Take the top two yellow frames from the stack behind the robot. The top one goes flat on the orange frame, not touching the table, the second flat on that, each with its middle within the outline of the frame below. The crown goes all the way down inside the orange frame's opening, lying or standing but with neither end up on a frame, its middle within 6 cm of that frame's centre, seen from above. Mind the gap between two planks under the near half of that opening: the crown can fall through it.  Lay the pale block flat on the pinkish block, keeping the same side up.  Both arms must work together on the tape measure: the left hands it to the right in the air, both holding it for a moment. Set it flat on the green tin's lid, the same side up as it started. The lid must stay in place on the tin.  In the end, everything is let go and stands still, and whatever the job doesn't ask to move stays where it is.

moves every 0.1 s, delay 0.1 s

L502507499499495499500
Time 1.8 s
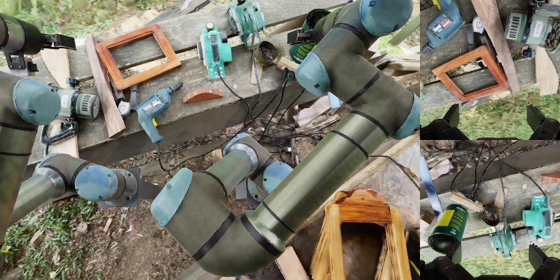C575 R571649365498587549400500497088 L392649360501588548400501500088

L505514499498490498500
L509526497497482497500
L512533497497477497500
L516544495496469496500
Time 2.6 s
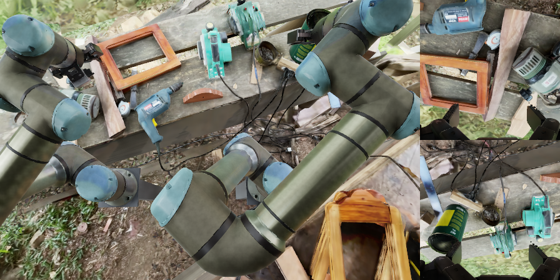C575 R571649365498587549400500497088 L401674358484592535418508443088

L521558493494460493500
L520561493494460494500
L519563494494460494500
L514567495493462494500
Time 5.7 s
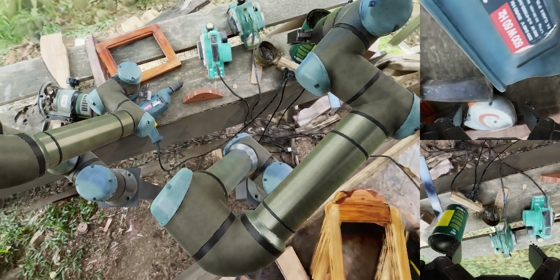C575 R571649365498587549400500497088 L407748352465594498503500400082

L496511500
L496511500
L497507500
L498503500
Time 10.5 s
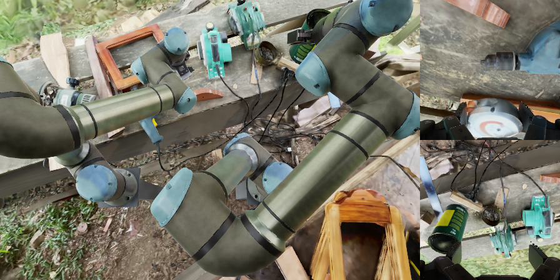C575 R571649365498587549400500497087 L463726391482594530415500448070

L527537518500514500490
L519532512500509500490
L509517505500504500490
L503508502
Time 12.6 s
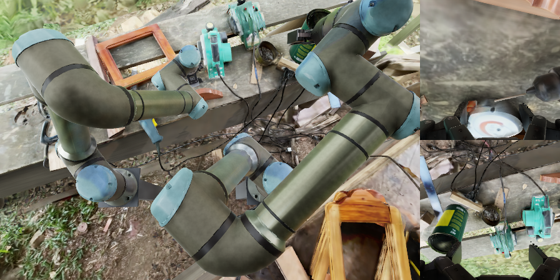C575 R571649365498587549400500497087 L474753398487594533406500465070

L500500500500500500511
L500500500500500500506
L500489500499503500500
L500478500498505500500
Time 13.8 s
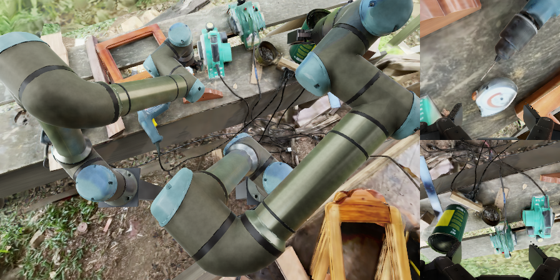C575 R571649365498587549400500497087 L476742400500598520406493533080

L503499505489544504500
L503498504490541504500
L503503503491534504500
L502507502493529503500
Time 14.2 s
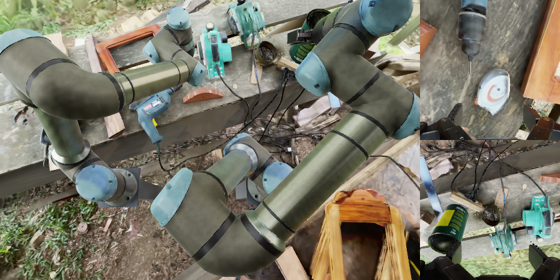C575 R571649365498587549400500497087 L477741402502600506438497579080

L501518501495518502500
L500524501497511501500
L500525501499503501500
L499521500
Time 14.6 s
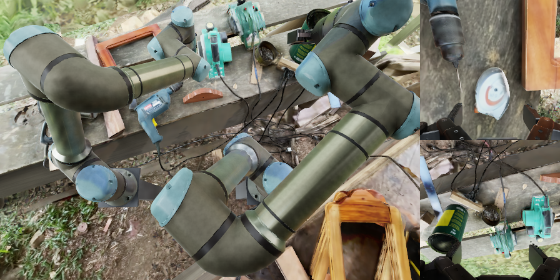C575 R571649365498587549400500497087 L478747402500600500457500590080

L499512500
L500505499
hold
hold
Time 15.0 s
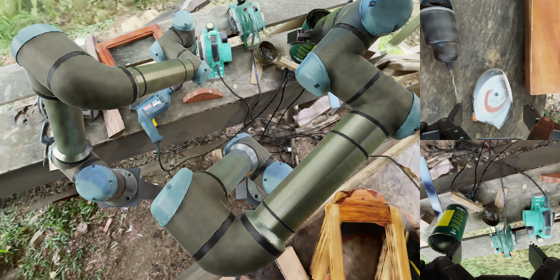C575 R571649365498587549400500497087 L478751402500600500458500591080

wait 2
L500500500500500500460
L500500500500500500460
L500499500500500499460
L500499500500500499460
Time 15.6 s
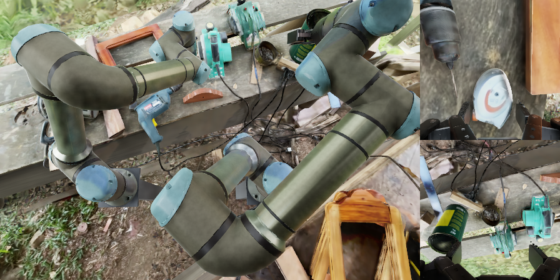C575 R571649365498587549400500497087 L478751402500600500458500591055

L500499500500500500460
L499499501500500500460
L499499501500500500460
L500499500500500500460
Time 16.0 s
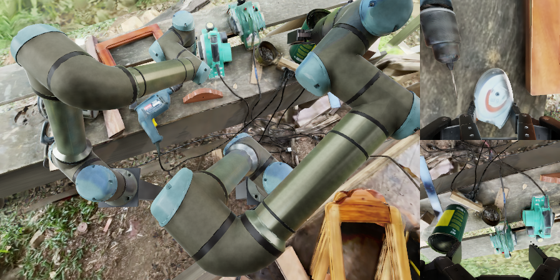C575 R571649365498587549400500497087 L477751402500600500458500591045

L500500500
hold
hold
hold
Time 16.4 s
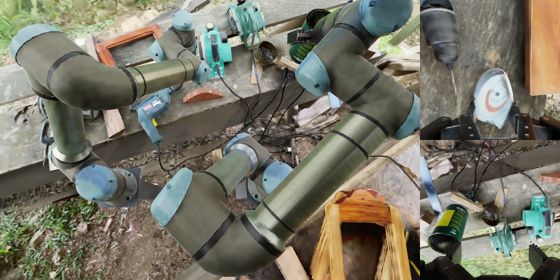C575 R571649365498587549400500497087 L477751402500600500458500591045

L500487500
L500475500
L501453500500498500490
L501442500500495500490
L503428500500486499490
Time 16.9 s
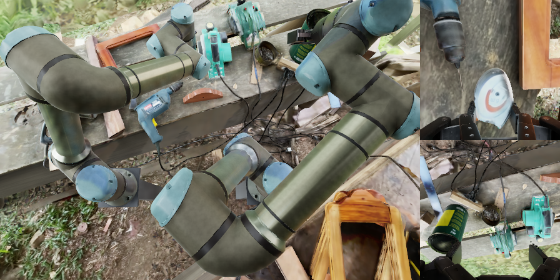C575 R571649365498587549400500497087 L477740402500600499456500590045

L505423500500479499490
R489504503503498501487 L510421499500471500490
R478508506506497501487 L514424499500468500490
R460515511511494502488 L520437498500464500490
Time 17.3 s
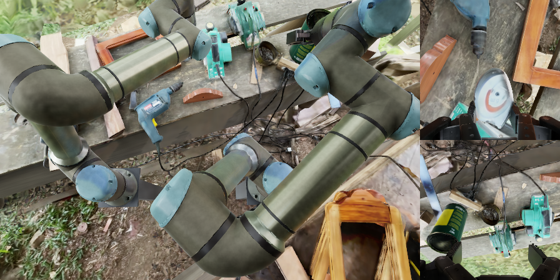C575 R569649366497586551400499496081 L480712402500600499433501574045

R450518514514493502500 L524447499501463500490
R437522518517491503500 L528460498500462501490
R432524519518490503500 L529465498500463500490
R428526520519490504500 L531473498500463500490
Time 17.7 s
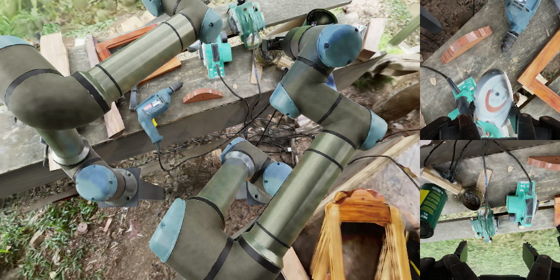C575 R550656371489575566401498486075 L489693402500600500406500535045

R428526519519490504500 L533476498500463500490
R433524518518491504500 L531480498500465501490
R440523516516491503500 L528482498499467500490
R454518513512493502500 L522487499500475500490
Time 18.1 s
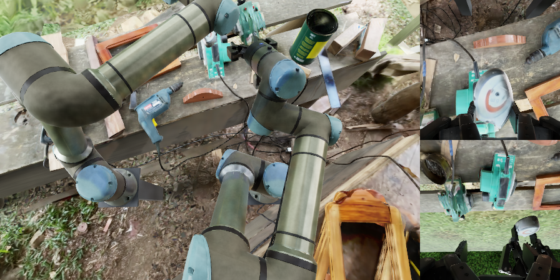C575 R525665378477556580404499473075 L501684401500600500401500489045

R464515510509494502500 L517490499500481500490
R482508505504498501500 L508496499500491501490
R492504501 L503499500499496500490
hold
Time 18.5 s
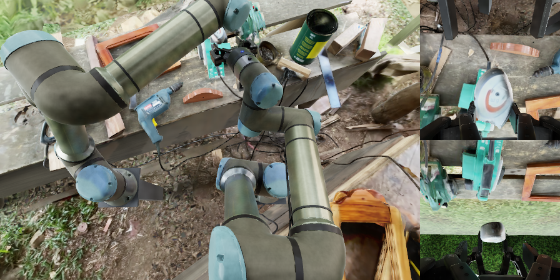C575 R513670381471547583405500467075 L506680401500600500405500468045

hold
hold
hold
R497505509
R494510518
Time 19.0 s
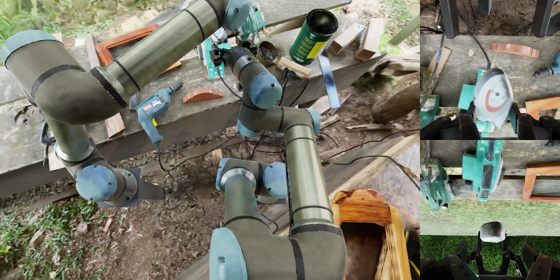C575 R513670381472547583405500468075 L506680401501600500405500468045

R491516527
R491517529501499500500
R492515524
R495511517
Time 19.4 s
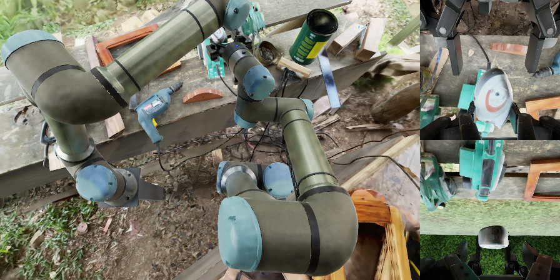C575 R510675390471547584406500467075 L506680401501600500405500468045

R496507512
R496507513
R497505508
R499503504
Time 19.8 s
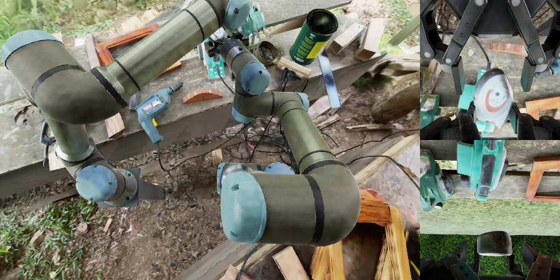C575 R508678395471547584406500467075 L506680401501600500405500468045

hold
hold
R500500500500500500460
R500500500500500500460
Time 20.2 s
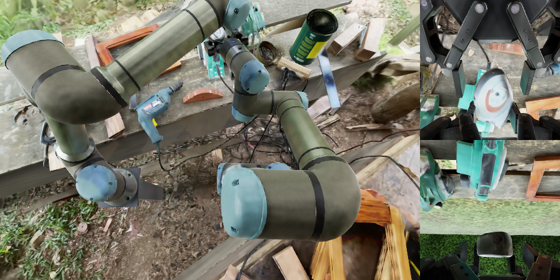C575 R508678396471546584406500467074 L506680401501600500405500468045

R500500500500500500460
R500500500500500500460
R500500500500500500460
R500500500500500500460
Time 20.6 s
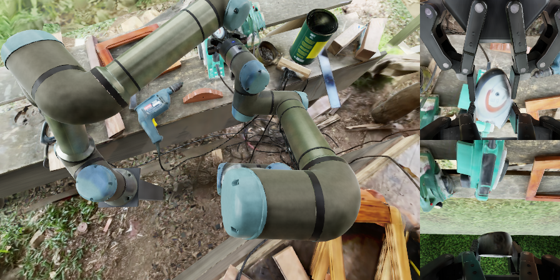C575 R508678396471546584406500467045 L506680401500600500405500468045

R500500500500500500460
R500499500
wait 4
L500500500500500500530
L500499500500500500530
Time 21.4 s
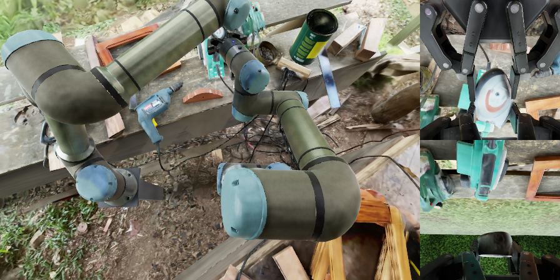C575 R508678396471547584406500467045 L506680401501600500405500468045

L500499500500500500529
L500500499500500500522
L499501499500500501510
hold
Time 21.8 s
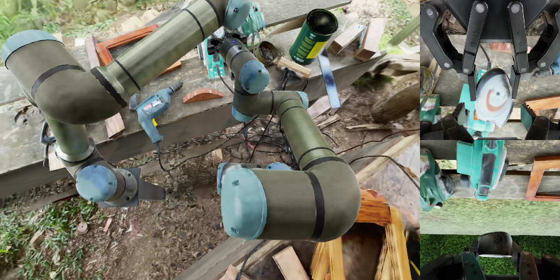C575 R508678396471547584406500467045 L506680401501600500405501468074

hold
hold
hold
L499490505
L497480510
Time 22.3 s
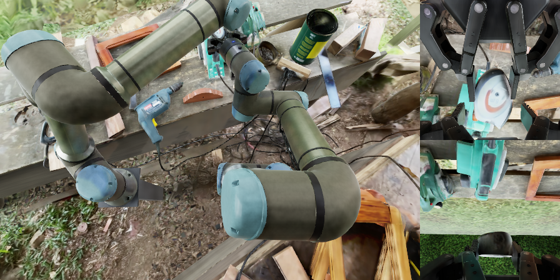C575 R508678396471547584406500467045 L506680401500600500405500468075

R504500489 L488473512500498500500
R509500479 L479475510500495500500
R529502483499503500490 L469485502500490500500
R545504495499505500490 L465493495500487500500
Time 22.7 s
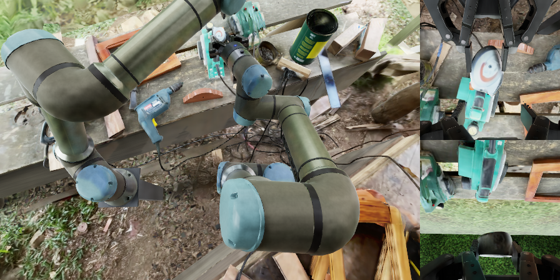C575 R511677392471546584406500467045 L501672404500600500407500464075

R562506512499508500490 L468507483500480500478
R566506520500509500490 L475513477500474500478
R571506526500509500490 L484521469501468500478
R571505527500509500490 L490523466501466500495
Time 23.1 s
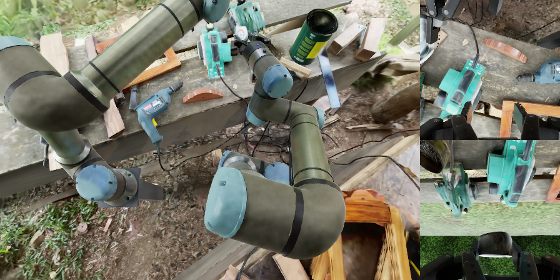C575 R532679396479547586403500477045 L491674398500600500420500440055

R572505527500509501490 L493526464500464500500
R571506527500509501490 L494526464500464500500
R572506526500509500490 L496531464500464500500
R571506526499509500490 L497534464500464500500
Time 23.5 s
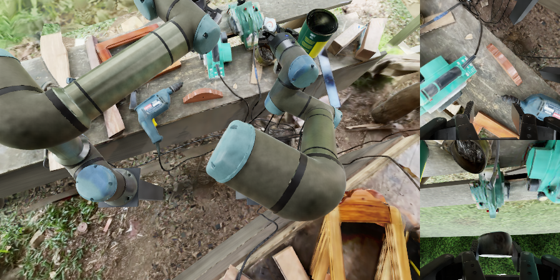C575 R559681406489546588401500488045 L488684385500600500455500411053

R571505526499510500490 L501541467500466500500
R571506527500509500490 L504544469500468500500
R571506527500509500490 L509549475501473500500
R572507526500509500490 L511549480500477500500
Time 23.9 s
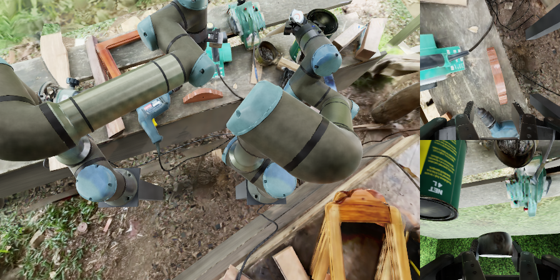C575 R585682416500547588400500500045 L489700373500600500497500400053

R565505524499509500490 L512542487500485500500
R560506521499508500490 L510535491500489500500
R545505517500506501490 L506519496500495500500
R536505513500505501490 L502509498
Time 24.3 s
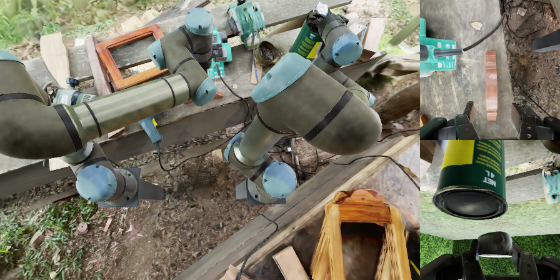C575 R608684425509547588401500510045 L493714368500600500516500401053

R518503506
R509502502
R501502499
hold
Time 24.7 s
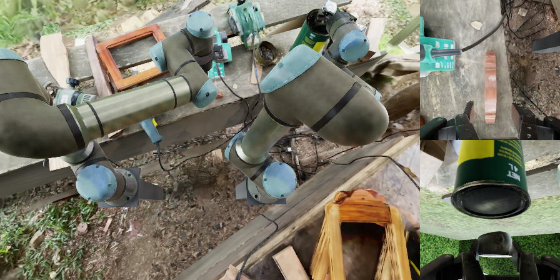C575 R615684427512547587401500514045 L494715368500600500517500401053

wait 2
R501510502
R503518503
R504525505
R503525504
R502521503
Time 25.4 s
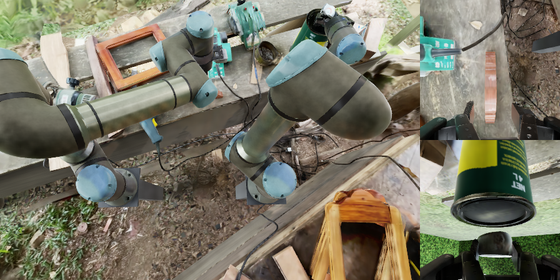C575 R616690428512547587401500514045 L493715368500600500517500401053

R500515501
R500512501
R500512500
R500508500
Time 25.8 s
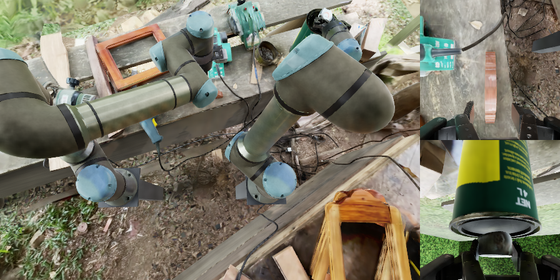C575 R617696429512547587401500514045 L493715368500600500517500401053

R499503500
hold
hold
R499501500500500500526
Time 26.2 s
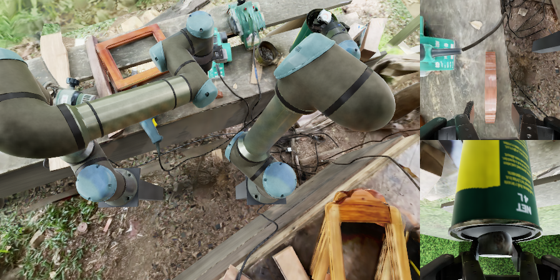C575 R617697429512547587401500514045 L493715368500600500517500401053

R499500500500500500526
R499500500500500500526
R500501500500500500518
hold
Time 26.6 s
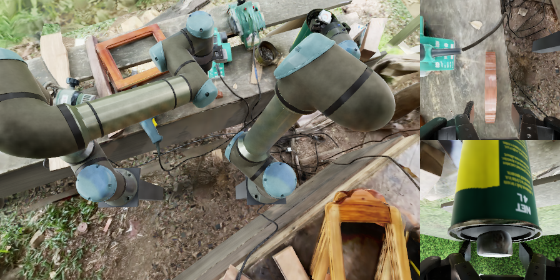C575 R617697429512547587401500514069 L493715368500600500517500401053

hold
hold
hold
R499490495 L500511500
R499479490 L500521500
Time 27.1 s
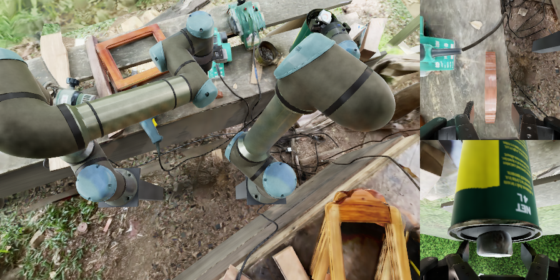C575 R616697429512547587401500514071 L493716368500600500517500401053

R507463485496503502500 L500536501
R515456485491506504500 L500543501
R534466497483513508500 L499540500
R546482509478518511500 L499532500
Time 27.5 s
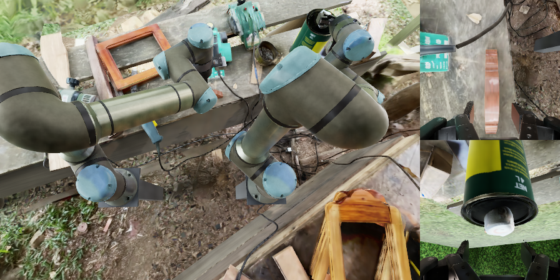C575 R620685424514555582402497519071 L493728368500600500517500401053

R553497518474520514500 L500523500
R552501518474520514500 L501520501
R552509519474520514500 L501517500
R552515519474520514500 L500517500
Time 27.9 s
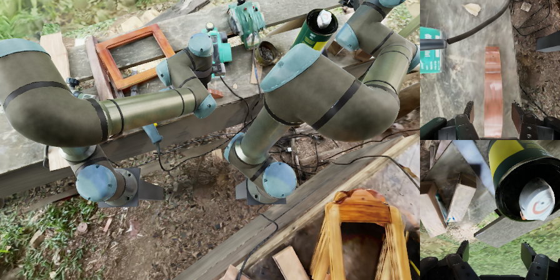C575 R639684430520581556411491545071 L493737368500600500517500401053

R551532518475519514500 L500511500
R549545518475519513500 L501504500
R537556514481515510500
R527557511486511507500
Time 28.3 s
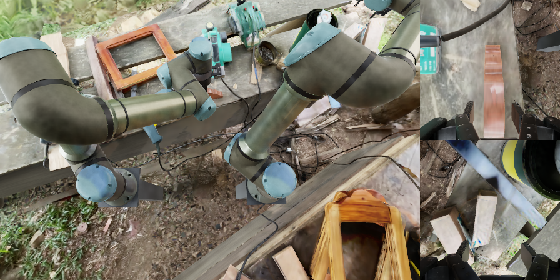C575 R657696437515596522426496568071 L493741368500600500517500401053

R516548505492506504500
R514537504493505503500
R507518502497502502500
R503507501
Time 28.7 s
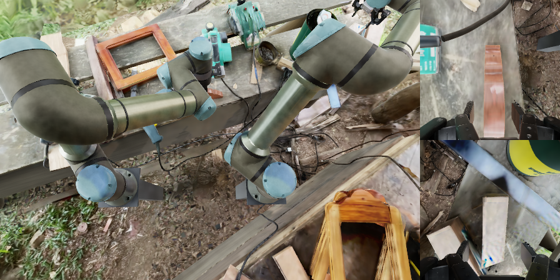C575 R663712439510599509433500574071 L493741368500600500517500401053

hold
hold
R501497500
R501497500
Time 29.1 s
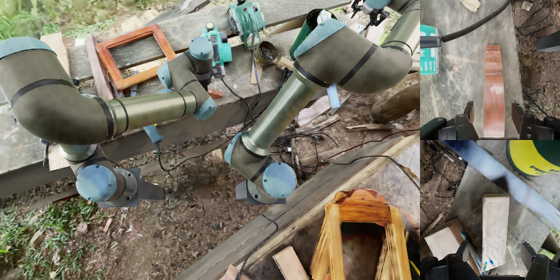C575 R663714439509599509433500574071 L493741368500600500517500401053

R501498500
hold
hold
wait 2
L500500500500500500460
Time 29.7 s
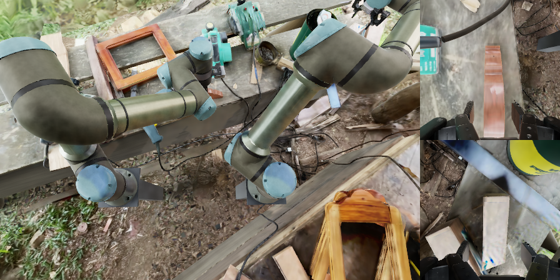C575 R664713439510599509433500574071 L493741368500600500517500401053

L500500500500500500460
L500500500500500500460
L500499500500500500464
L500500500500500500475
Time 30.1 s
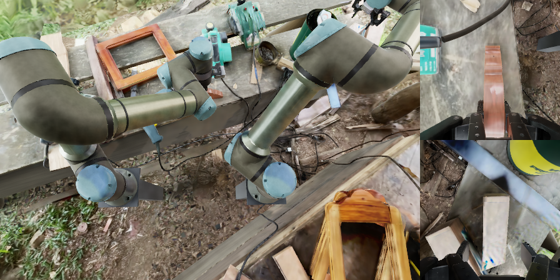C575 R664713439510599509433500574071 L493741368500600500517500401025

L500500500500500500475
L500500500500500500475
hold
L500488500
L500476500
L500455501
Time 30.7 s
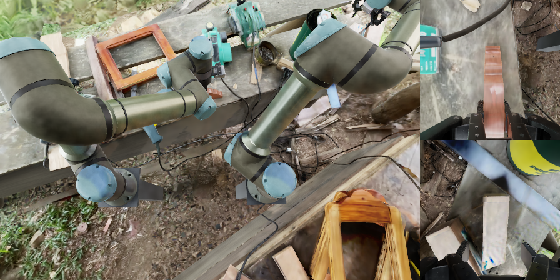C575 R664713439510599509433500574071 L493739368500600500517500401025

L499445500
L485439511501499500490
L471443521500497500490
L451465535500495500490
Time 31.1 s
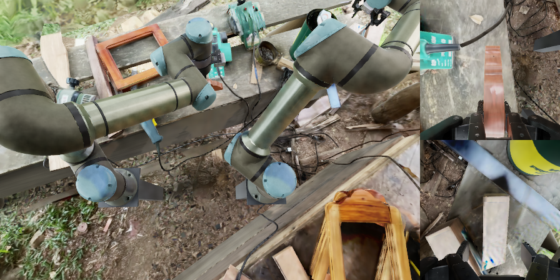C575 R664713439510599509433500574071 L490719370500600500518500402025

L443485541500495500490
L435500545500494500490
L436499546500494500490
L436500546500494500490
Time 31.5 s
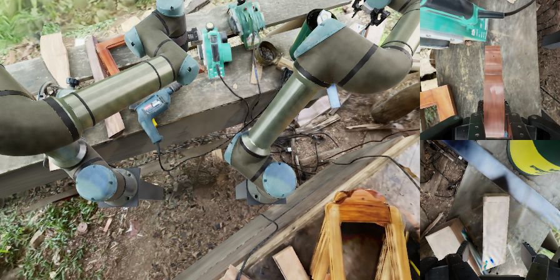C575 R664713439510599509433500574071 L469713385500600500525500403025

L436501546500494500490
L435501545500494500490
L435501545500494500490
L436503545500495500490
